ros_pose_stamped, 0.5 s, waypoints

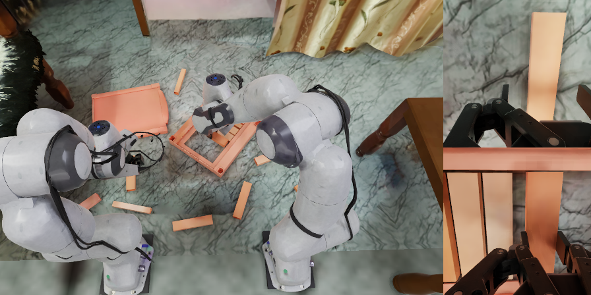R 482 -25 60, -4 4 -100, -80 60 5, 35. L 327 329 40, 1 -1 -100, -14 99 -1, 80. Camera -129 -30 1114, 46 -3 -89, -3 -100 2
right_pose: {position: {x: 0.4815, y: -0.0249, z: 0.0600}, orientation: {x: 0.446, y: -0.895, z: -0.025, w: 0.009}}
right_gripper: {position: 0.0354}
left_pose: {position: {x: 0.3268, y: 0.3289, z: 0.0396}, orientation: {x: -0.070, y: 0.998, z: -0.004, w: 0.005}}
left_gripper: {position: 0.0797}

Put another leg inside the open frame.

right_pose: {position: {x: 0.4852, y: -0.0282, z: 0.0531}, orientation: {x: 0.444, y: -0.896, z: -0.003, w: 0.000}}
right_gripper: {position: 0.0000}
left_pose: {position: {x: 0.3215, y: 0.3355, z: 0.0272}, orientation: {x: -0.066, y: 0.998, z: -0.003, w: 0.002}}
left_gripper: {position: 0.0796}
